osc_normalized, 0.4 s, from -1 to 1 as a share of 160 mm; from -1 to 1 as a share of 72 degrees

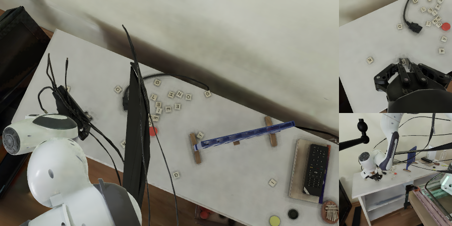R 404 443 18, 40 -17 -90, -41 -91 0, 22. Camera 381 127 1266, 12 6 -99, 43 -90 0

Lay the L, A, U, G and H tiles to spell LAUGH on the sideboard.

[-0.003, 0.001, 0.000, 0.003, -0.003, 0.004, 1.00]
